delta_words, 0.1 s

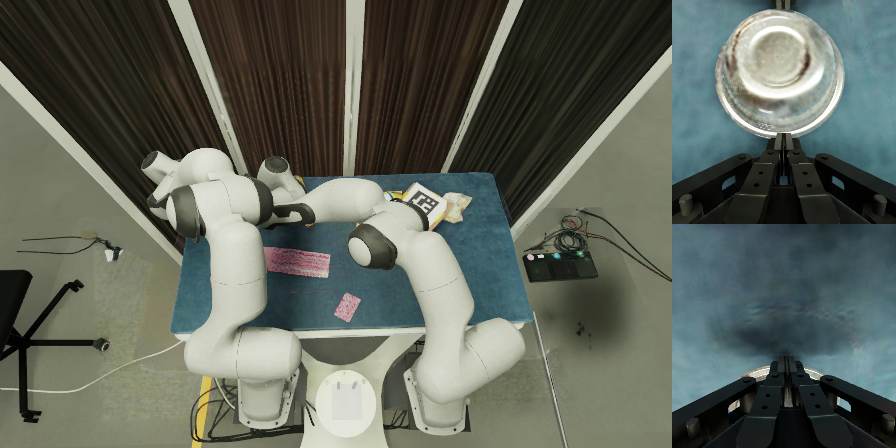R -285 1165 674, -33 94 2, -7 0 -100, 1. L -441 1163 682, 35 94 -1, -5 1 -100, 1. Camera 1189, 0 88 48, 100 0 0

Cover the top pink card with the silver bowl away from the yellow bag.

R left 19 up 7 near 2 tipleft 3 close 1 L right 13 up 13 away 2 cw 1 tipright 2 close 1
